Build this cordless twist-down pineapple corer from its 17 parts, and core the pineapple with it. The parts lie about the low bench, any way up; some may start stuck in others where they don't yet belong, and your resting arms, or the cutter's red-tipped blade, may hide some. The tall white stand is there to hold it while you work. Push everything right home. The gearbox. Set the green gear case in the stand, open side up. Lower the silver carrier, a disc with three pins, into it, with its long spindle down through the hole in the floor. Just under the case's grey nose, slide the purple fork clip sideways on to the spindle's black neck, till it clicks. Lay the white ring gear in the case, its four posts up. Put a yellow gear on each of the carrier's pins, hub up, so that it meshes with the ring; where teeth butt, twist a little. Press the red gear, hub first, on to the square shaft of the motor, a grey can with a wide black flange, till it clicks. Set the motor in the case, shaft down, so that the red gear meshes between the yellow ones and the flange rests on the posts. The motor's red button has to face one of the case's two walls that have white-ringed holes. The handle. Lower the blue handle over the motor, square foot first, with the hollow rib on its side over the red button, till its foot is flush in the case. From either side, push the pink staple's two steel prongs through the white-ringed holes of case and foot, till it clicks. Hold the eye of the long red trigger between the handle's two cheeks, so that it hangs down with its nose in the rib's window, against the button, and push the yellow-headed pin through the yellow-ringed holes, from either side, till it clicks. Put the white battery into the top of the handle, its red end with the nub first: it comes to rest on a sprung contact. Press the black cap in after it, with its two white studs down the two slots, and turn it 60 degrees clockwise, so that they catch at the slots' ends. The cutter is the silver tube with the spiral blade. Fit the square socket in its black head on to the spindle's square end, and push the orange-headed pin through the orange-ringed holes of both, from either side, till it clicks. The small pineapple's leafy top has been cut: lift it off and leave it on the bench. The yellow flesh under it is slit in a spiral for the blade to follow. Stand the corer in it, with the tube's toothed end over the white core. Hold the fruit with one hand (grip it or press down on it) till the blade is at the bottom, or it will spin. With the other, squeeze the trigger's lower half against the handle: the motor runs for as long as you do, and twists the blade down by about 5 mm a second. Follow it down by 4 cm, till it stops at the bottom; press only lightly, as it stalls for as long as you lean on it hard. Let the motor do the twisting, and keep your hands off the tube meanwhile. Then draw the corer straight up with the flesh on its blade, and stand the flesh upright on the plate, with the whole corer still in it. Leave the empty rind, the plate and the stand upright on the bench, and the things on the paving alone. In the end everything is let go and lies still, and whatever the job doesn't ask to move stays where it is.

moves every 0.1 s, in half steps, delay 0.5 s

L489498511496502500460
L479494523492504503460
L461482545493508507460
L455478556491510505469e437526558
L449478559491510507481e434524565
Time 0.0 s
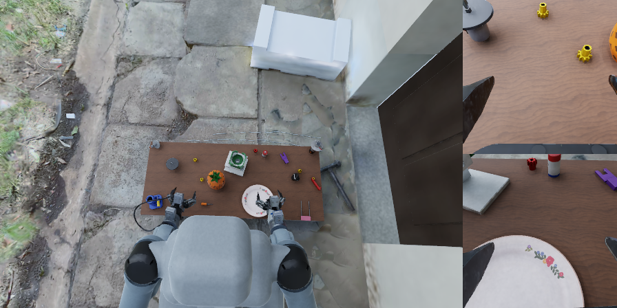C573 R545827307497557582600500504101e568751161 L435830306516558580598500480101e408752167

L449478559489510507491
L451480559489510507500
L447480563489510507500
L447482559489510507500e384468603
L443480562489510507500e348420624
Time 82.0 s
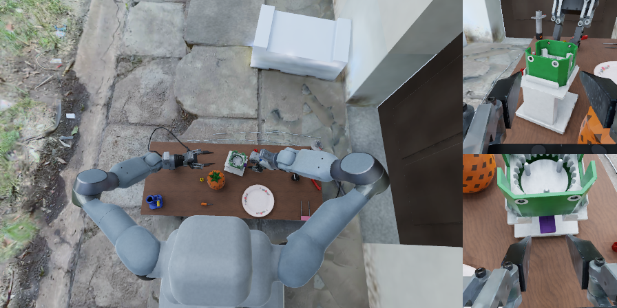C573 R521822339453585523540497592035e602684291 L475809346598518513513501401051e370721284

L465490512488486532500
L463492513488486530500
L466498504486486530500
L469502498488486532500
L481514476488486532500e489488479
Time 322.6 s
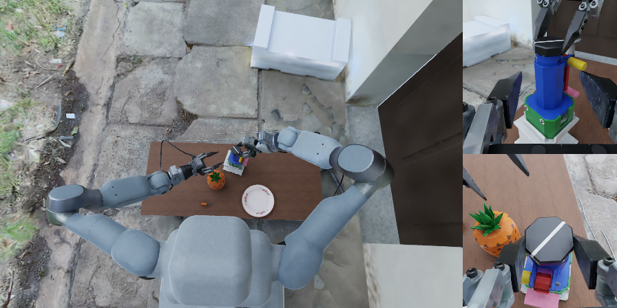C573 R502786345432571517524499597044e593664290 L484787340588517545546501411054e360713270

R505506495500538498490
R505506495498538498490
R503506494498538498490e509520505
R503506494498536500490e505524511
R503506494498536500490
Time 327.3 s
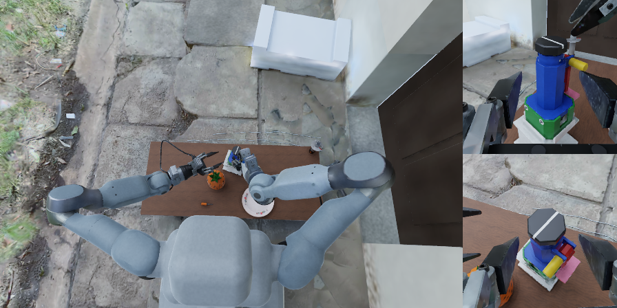C573 R507779340480571567596500528059e597667288 L484787340588517545546501411054e359712269

R529546470491484493500 L496500486488494516500
R528550466489480493500 L492504487484492520500
R529544472491484495500 L499498488488496516500
R522532483494490497500 L497496488488494518500
R516526486496490497500 L490506485483490524500
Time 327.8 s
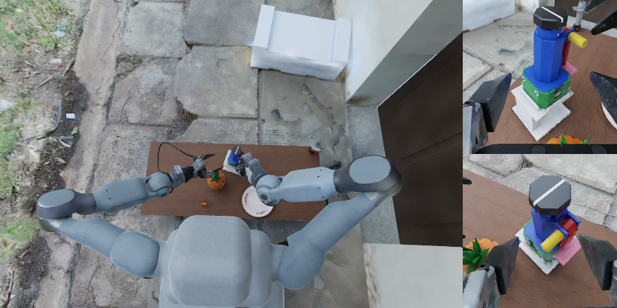C573 R511788333474576559591499542059e600667285 L481790335579541546552497414074e357708265

R511514493498494496500 L497500478481492527500
R506506499 L498500480481494527500
Re506506497 L496500482481494527500e522498544
Re506508497 L494502485481492527500e529496553
L496504484481492527500
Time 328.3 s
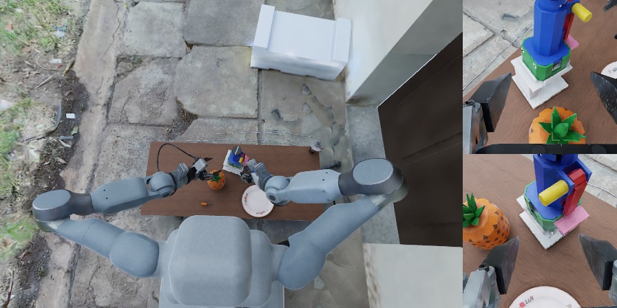C573 R515797326468581549584499555059e603668283 L477793330565562544559495420074e357705266

L494504485483492528500
L493508489483492528500
L491512489483492526500e562452575
L494506501490496515500e545446551
L491510509497498510500
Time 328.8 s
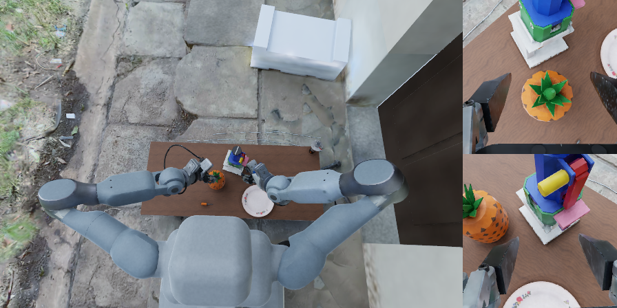C573 R516798326469582549583499555059e604668282 L473795322543585532567494426074e364702277

L492516503497496508500
L496518499497498506500
L496516499497498504500e527466521
L494518499495496505500e531458522
L490514503497498508500
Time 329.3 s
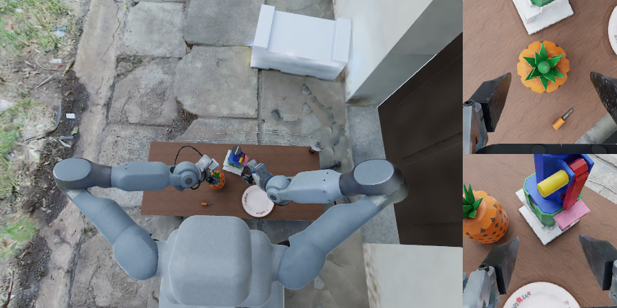C573 R516798326469582549583499555059e604668282 L472797319526594523571498430074e374696291

L492516503499498506500
L496510502
L496506500e511486505
L496502502e509484505
L497500504
